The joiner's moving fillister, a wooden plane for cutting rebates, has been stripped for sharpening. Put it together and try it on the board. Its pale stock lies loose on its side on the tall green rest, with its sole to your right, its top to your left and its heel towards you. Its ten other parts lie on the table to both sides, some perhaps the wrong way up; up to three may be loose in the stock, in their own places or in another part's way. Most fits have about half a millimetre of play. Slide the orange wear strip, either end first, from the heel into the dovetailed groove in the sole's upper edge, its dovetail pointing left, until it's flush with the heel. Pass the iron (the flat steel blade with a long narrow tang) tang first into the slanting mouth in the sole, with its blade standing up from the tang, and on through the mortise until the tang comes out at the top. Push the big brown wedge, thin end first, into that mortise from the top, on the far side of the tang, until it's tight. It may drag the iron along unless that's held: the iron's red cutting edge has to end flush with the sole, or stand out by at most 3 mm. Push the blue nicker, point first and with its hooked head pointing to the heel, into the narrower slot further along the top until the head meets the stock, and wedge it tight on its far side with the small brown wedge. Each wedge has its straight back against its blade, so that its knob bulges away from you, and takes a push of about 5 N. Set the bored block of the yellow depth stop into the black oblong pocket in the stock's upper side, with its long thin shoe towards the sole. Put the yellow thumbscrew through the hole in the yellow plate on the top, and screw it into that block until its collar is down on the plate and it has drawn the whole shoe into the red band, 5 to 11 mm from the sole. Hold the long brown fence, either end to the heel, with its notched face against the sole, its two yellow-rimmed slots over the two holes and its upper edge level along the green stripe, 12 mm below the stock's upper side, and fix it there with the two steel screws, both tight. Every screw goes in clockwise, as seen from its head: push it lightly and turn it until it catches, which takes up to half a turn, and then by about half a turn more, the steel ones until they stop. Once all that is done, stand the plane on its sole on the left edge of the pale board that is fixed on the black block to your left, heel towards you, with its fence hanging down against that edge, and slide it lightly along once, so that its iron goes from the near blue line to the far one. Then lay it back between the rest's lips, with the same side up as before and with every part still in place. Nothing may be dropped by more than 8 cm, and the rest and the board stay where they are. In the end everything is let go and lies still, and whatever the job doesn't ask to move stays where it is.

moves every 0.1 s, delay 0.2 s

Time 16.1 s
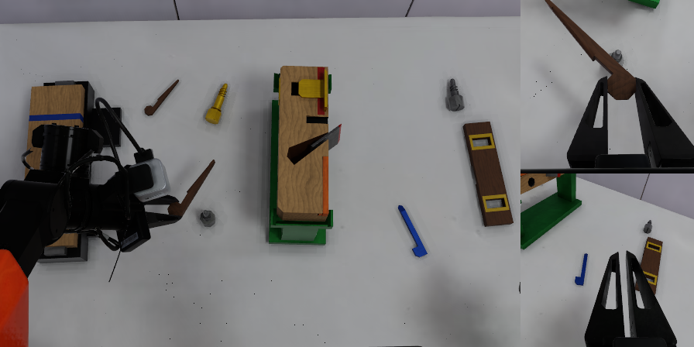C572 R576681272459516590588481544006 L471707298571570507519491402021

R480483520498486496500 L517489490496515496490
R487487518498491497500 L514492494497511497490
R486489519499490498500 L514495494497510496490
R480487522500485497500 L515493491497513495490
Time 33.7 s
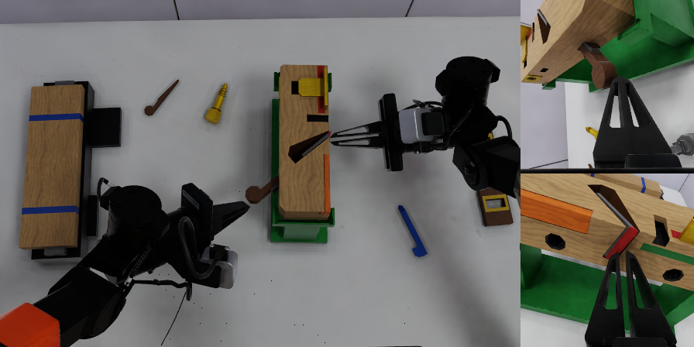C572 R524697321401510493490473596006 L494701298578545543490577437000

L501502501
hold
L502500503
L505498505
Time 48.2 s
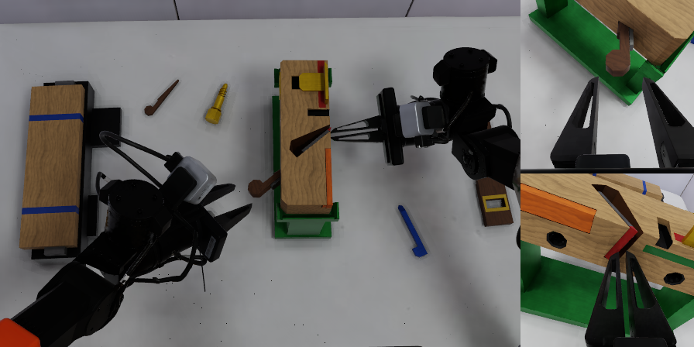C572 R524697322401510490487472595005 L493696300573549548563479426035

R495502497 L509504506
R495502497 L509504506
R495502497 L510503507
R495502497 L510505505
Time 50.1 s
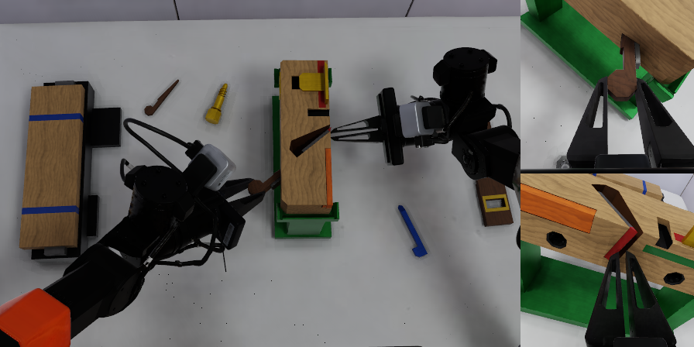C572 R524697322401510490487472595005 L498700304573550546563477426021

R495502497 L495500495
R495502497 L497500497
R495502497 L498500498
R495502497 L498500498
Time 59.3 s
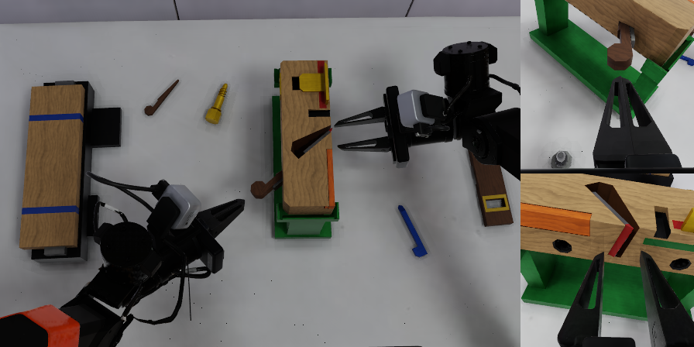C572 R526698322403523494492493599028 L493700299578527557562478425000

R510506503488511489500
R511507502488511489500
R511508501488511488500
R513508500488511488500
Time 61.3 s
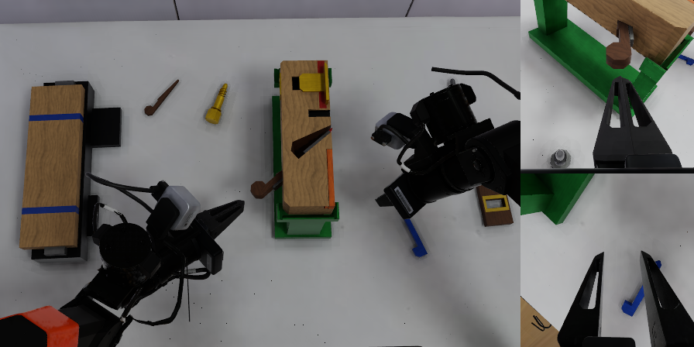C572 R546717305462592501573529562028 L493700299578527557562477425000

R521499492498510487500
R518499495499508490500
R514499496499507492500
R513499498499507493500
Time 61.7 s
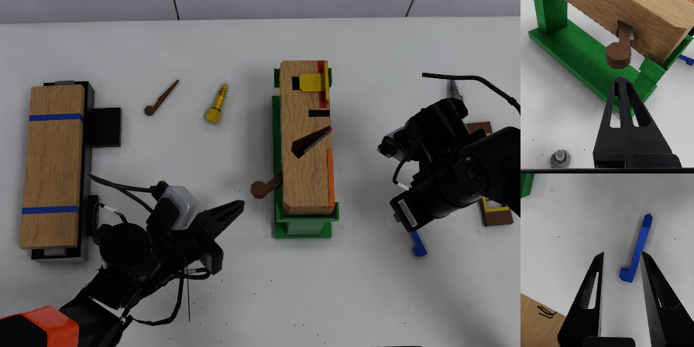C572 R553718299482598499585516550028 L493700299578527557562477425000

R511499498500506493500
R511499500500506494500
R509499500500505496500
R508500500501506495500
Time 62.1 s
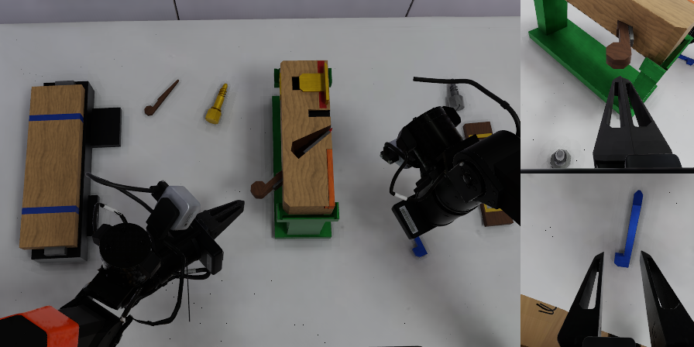C572 R556718296491600498589509546028 L493700299578527557562477425000

R506502499501507493500
R505501500500505495500
R505501502500503498500
R505501505501503500500
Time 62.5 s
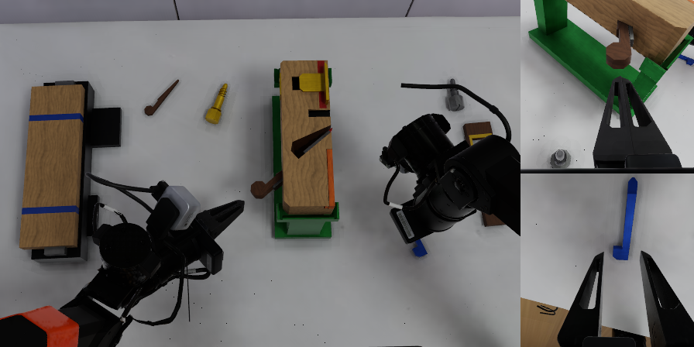C572 R557718294499600499591501541028 L493700299578527557562477425000

R505501505501503500500
R505500505501503500500
R505500506501503500500
R504500504
R504500503
R502500502
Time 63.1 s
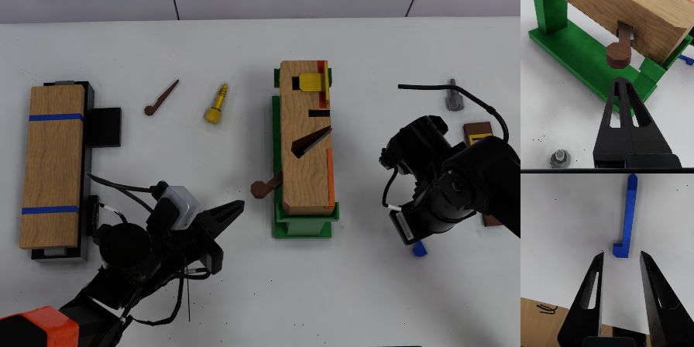C572 R557718295499600499592501540028 L493700299578527557562477425000

hold
hold
hold
R502513500
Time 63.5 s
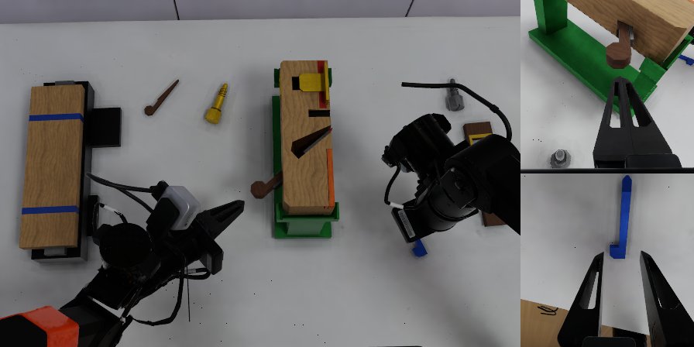C572 R558718295500600499592501539028 L493700299578527557562477425000

R502525501500501499500
R504528498
R503526497
R502520498
R501516498
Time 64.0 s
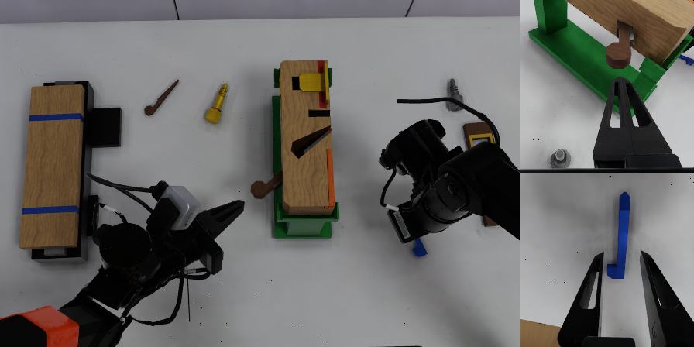C572 R558727296499600501592500538028 L493700299578527557562477425000

R501510498
R501504498
R501502498500500500472
R501502498499500500472
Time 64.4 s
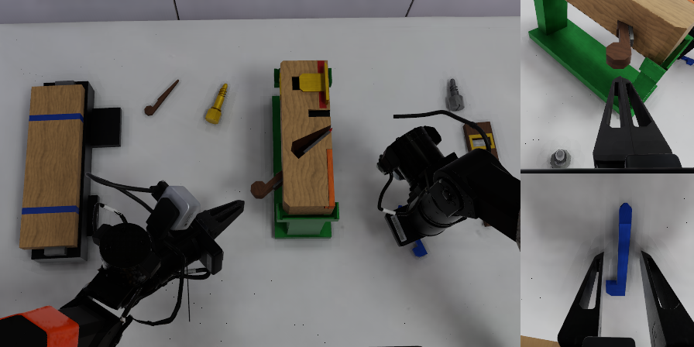C572 R558730296500600501592500538028 L493700299578527557562477425000

R501502498499500499486
R501502498499500499494
R501502498499500499494
R501502498499500499494
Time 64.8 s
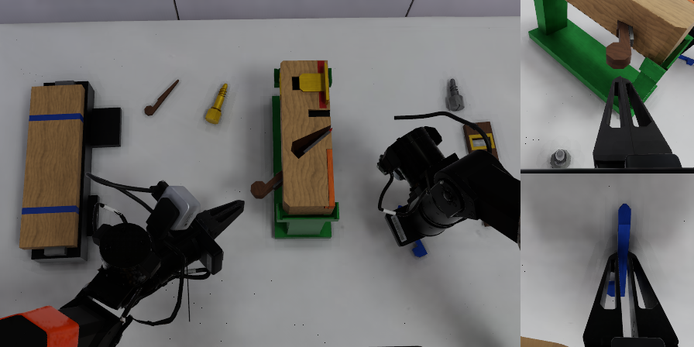C572 R558730296499600501592500538007 L493700299578527557562477425000

R500493499
R499483499
R498476500
R496472504503500502494
R496480504503500503494
R496488503503500503494
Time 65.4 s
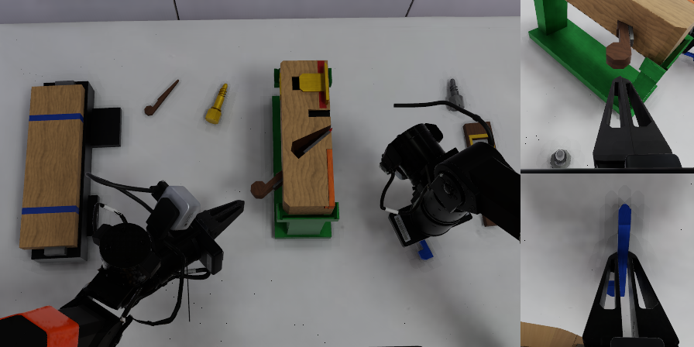C572 R559726295502600497593499538007 L493700299578527557562477425000

R497494502
R498495502
R498495502
R497495501
R497496501
R499497501
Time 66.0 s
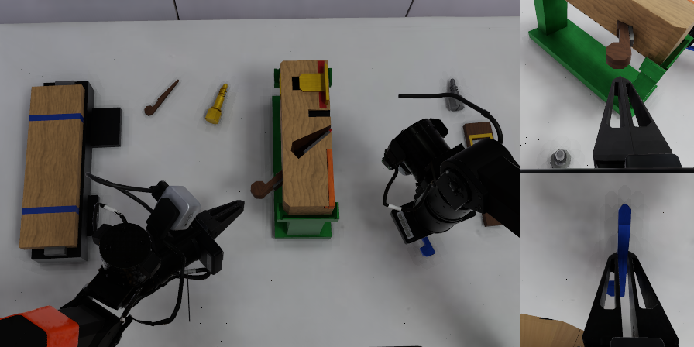C572 R559723296501600499593499538007 L493700299578527557562477425000

hold
hold
hold
hold
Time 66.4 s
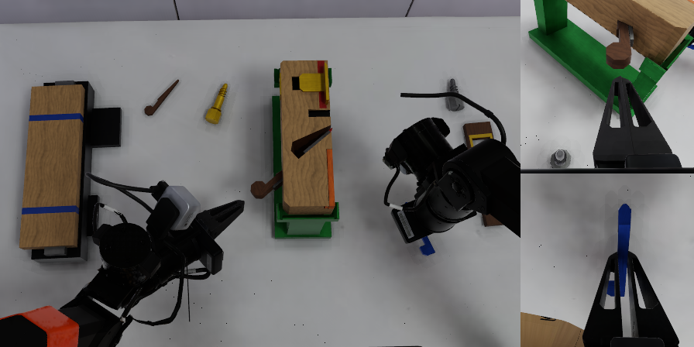C572 R559722296500600500593500538007 L493700299578527557562477425000

R498493503500505502494 L506488504501502501534
R496485506500510505494 L511476507503503501534
R495485508500512507494 L517463512508505501524
R496488509499513507494 L520462513510507503505
R497491507499511506494 L519469511508507503500
R497492508499512507494 L522473511509509503500
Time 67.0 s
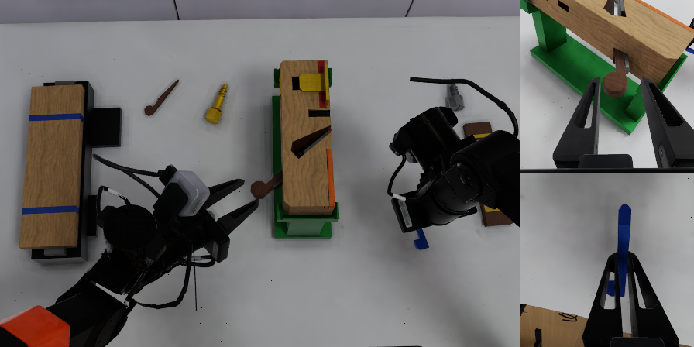C572 R556717298491600500597509523007 L498691303580527554559485420033

R496492509498515508494 L525475512512511504500
R499495507499511505494 L518485509508507503500
R498494508499511505494 L519491510507506504500
R495492509498514508494 L524489511510509505500
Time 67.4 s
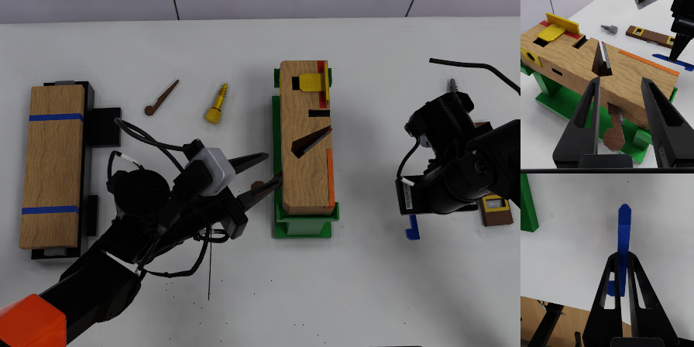C572 R555714301482598500598518508007 L504681307584523548550498414033

R495490513498516510494 L530486514513511504500
R496490513497517510494 L530491514513511504500
R497489514497517510494 L530497513512511505500
R497489514497516511494 L529500513512511505500
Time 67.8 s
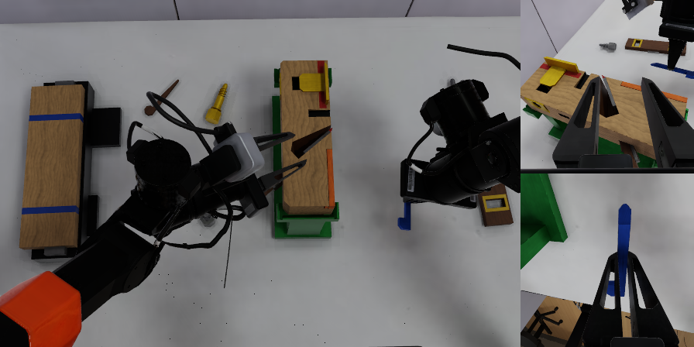C572 R552709304469595502594531484007 L514675312589521540537517409033

R497489514497516511494 L529501513513511504500
R497489514497516511494 L529504513513511504500
R498488515496516511494 L528507511511510503500
R499487515496515511494 L526509510510509503500
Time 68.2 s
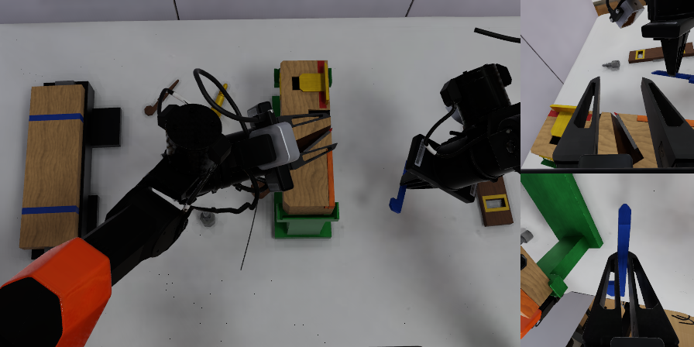C572 R550705308457590505583542464007 L523673316593519532524535409033

R499486515496515511494 L521510508508507502500
R498486515495515512494 L517508506506506501500
R499486515495514512494 L511506503503503501500
R500486515495514512494 L506504501
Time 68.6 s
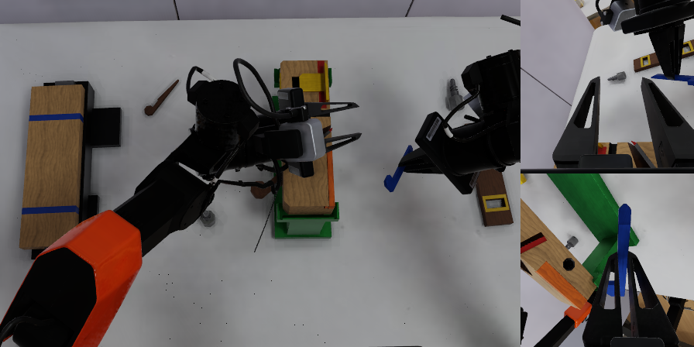C572 R549699313444582509566551444007 L531674319595518524513548413033

R500485515494514512494 L503502499
R500483514494513513494 L502500499
R500483514494512513494
R501486513494511512494
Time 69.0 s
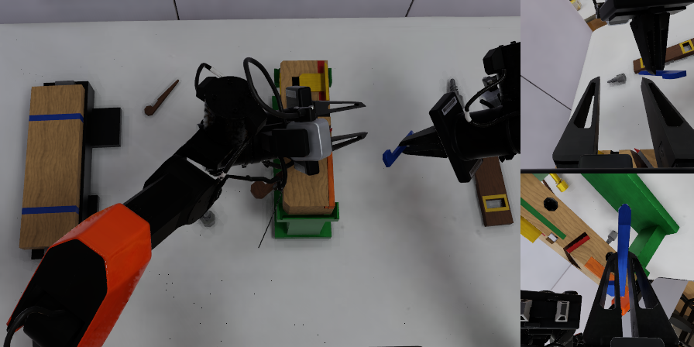C572 R548692319431571515540555427007 L532675320596518522511549414033

R501491510497507508494
R500493507496506507494
R498494506495507507494
R498495506496506506494
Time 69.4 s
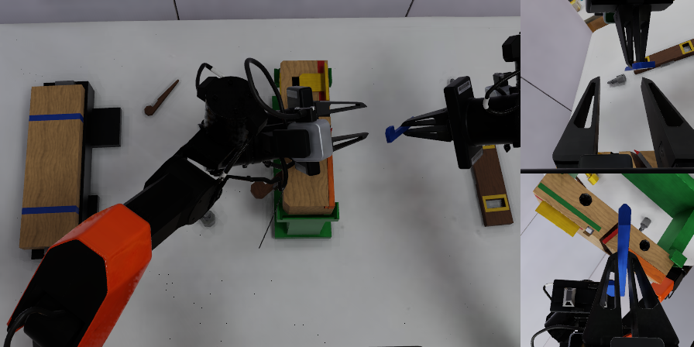C572 R547687322424562519523554419007 L533675320596518522511550414033

R499497504497503504494
R498499502497502504494
R496500502497503504494
R494500503498503503494
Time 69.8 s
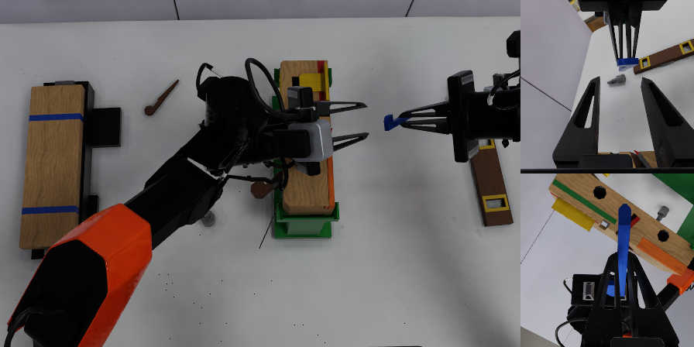C572 R546684324420557520515551415007 L533675320596518522510550414033

R494500501498501503494
R496500499
R498501499
R499502499
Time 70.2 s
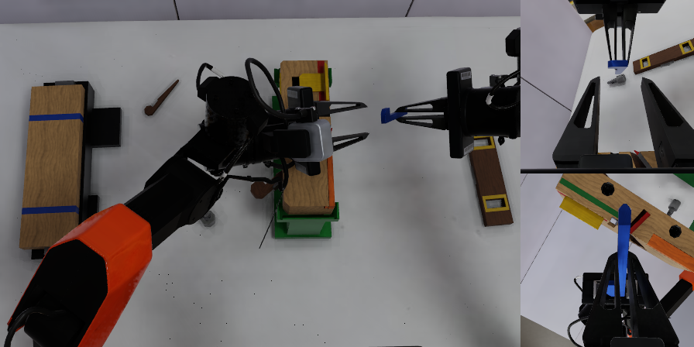C572 R545684325419554522511550414007 L533675320596518522510550414033

hold
hold
R499502499
hold
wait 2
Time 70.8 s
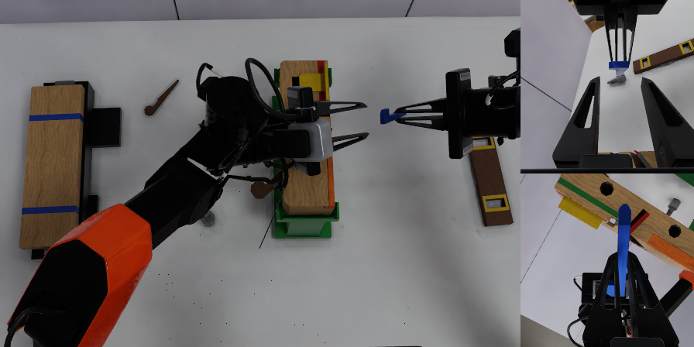C572 R544684325419554521511550414007 L533675320596518522510550414033

hold
L506502502500499502500
L511503504500498503500
L513504503
L511504502499500501500
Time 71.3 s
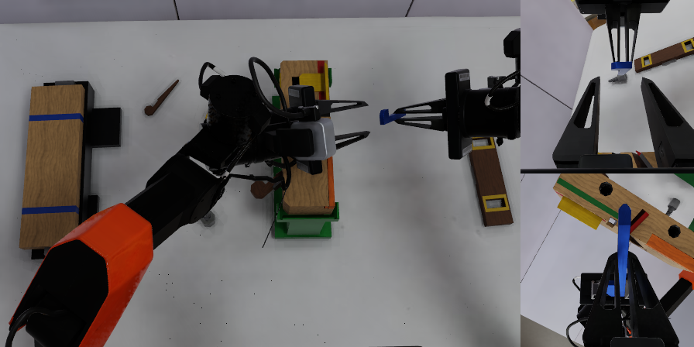C572 R544684325419554521511550414007 L534675320595520524511550414033

L509505502
L508504502500499501500
L508503502
L508503501
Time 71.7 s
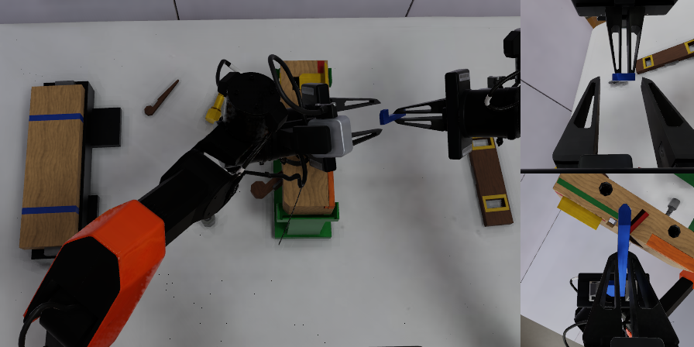C572 R544684325419554521511550414007 L537676321595521525511550414033

L507503501
L504503500
L502502500
L500500500499500500467
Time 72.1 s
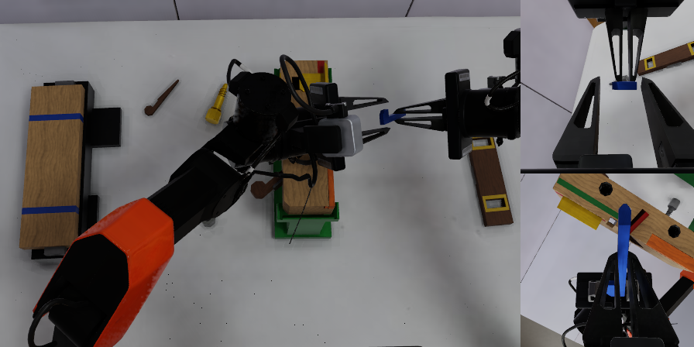C572 R544684325419554521511550414007 L540677322594522525511550414033

L500500500499500500467
L500499500499500500481
L500499500499500500483
L500499500500500500483
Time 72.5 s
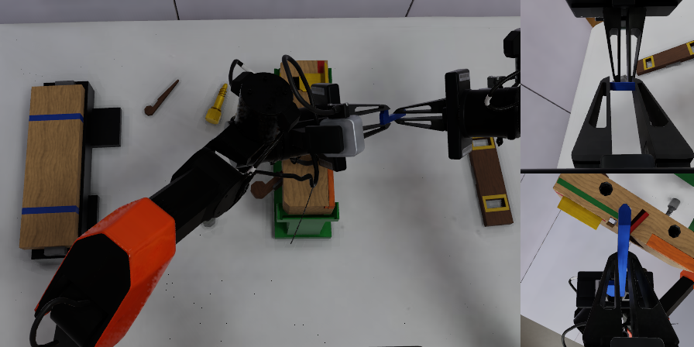C572 R544684325419554521511550414007 L540677322594522525511550414018

L500500501500500500483
hold
hold
hold
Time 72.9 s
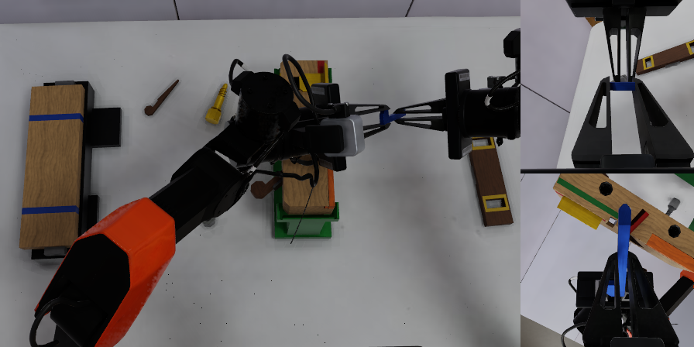C572 R544684325419554521511550414007 L540677322594522525511550414018

hold
R500500500500500500514
R500500500500500500512
R500500500500500500508
hold
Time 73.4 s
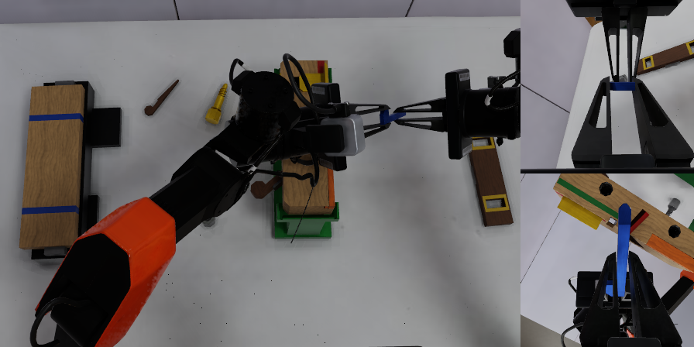C572 R544684325419554521511550414018 L540677322594523525511550414018

L500498499
hold
R506495499
R511491498501500500500
R517488498
R521486498
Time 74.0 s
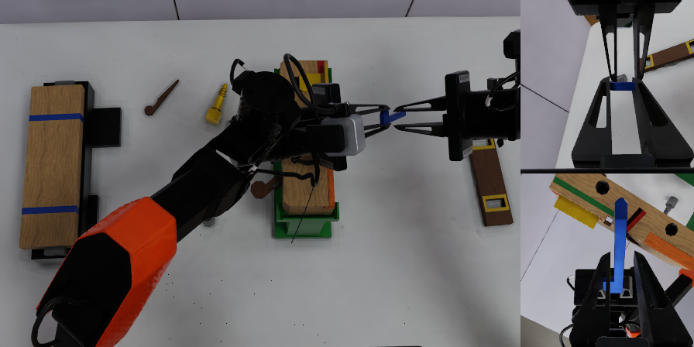C572 R545684324418554520511549413018 L540678322594523525511549414018

R520487497
R518488498
R511493500
R506497502
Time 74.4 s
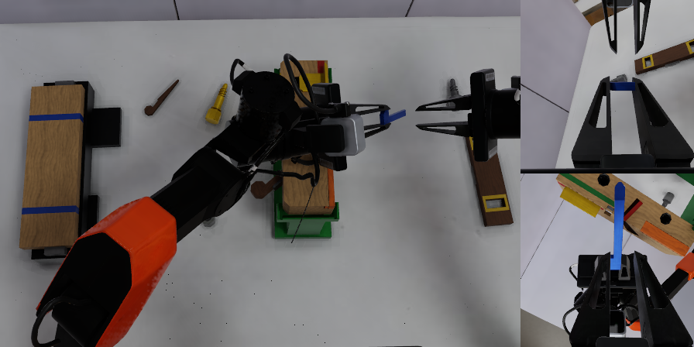C572 R551679322418554520511549414018 L540678322594523525511549414018

R503500501
R503500501
R503500501
R502500501
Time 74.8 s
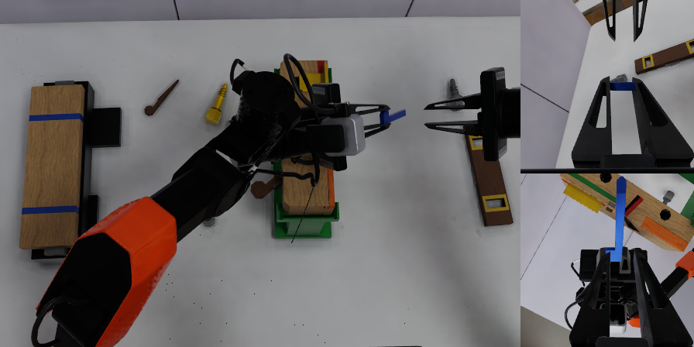C572 R553678322418554521511550414018 L540678322594523525511549414018

hold
hold
hold
R498503505505498499482 L498491502496496500490
R496505509509496499482 L496481503493493501490
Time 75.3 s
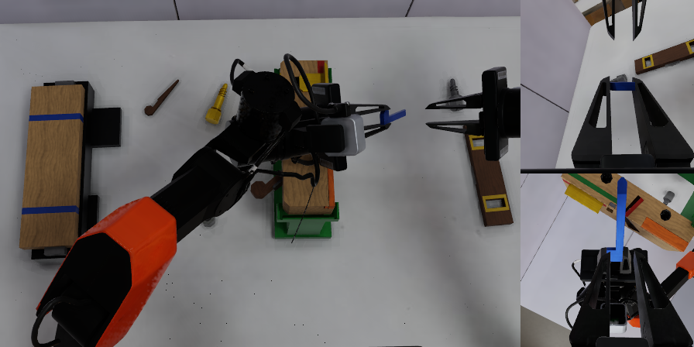C572 R553678322419554521511550414018 L540678322594523525511549414018

R494507513514493499495 L493472502490491501490
R492510514515492498500 L490467501488489501490
R491510515515492498500 L486478501486491499490
R490510514516491498500 L485490501484494497490
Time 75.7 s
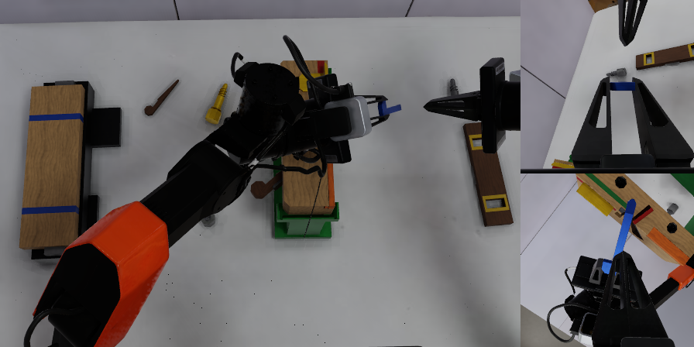C572 R552679327418551525518565426000 L538672324589530533522535409018

R490509514517491498500 L484500502482495497490
R489509513516491498500 L483503504482495497490
R489509512516491498500 L483504504482496497490
R489509512517492498500 L483502503483495497490
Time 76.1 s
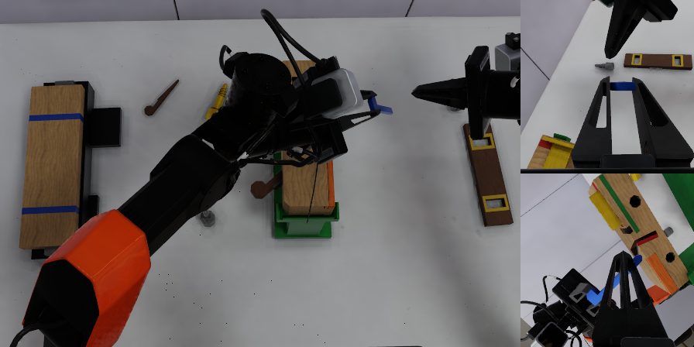C572 R549681333416547528528581448000 L534670323589534531529511405018

R489509511517492498500 L483502503483495497490
R489509510516492498500 L484502502482495497490
R489509510516492498500 L484506504482494498490
R489509509517492498500 L485507505482494498490
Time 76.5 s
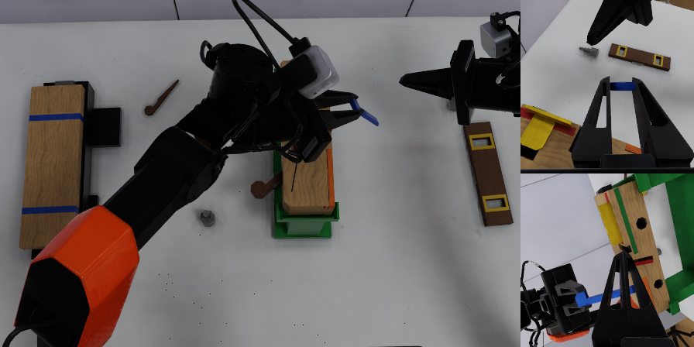C572 R546683338414542530535590473000 L528672323589538527535484408018

R489509508517492498500 L485508504482494498490
R489509508516492498500 L486508504482494498490
R489508507516493498500 L486508504482494498490
R488508507517493497500 L485508504482494498490
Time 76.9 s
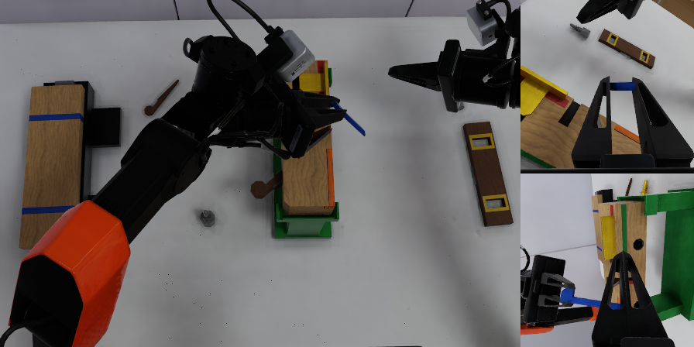C572 R543684342412537531539592501000 L524675323588541524541460418018

R488508505517493497500 L485507504482493498490
R488508506517493498500 L485507503482493498490
R489508505517493498500 L486506502483493498490
R489508504517493498500 L486506502482493498490
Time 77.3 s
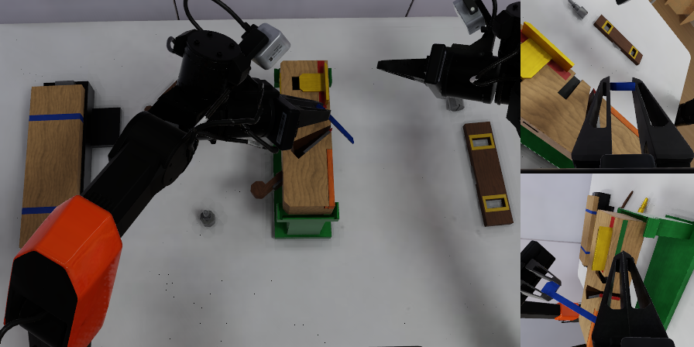C572 R540686345411532532541588525000 L520677323588543521545441433018

R489508503517493498500 L486507502482493498490
R488508502517494497500 L485508503482493499490
R488508502517494497500 L485506502482493499490
R488507501517494498500 L486505502482493498490
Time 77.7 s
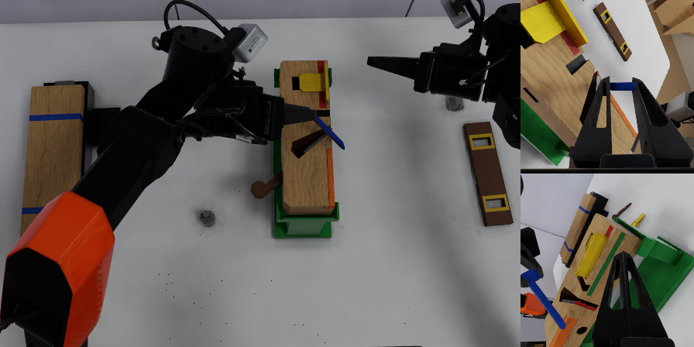C572 R537687347409526532540577550000 L515679323587545518548425454018

R489508501517494498500 L486505502482493498490
R489508500517494498500 L486506502482492498490
R489507499517495498500 L487505502482492498490
R489507499517495498500 L486505501483493498490
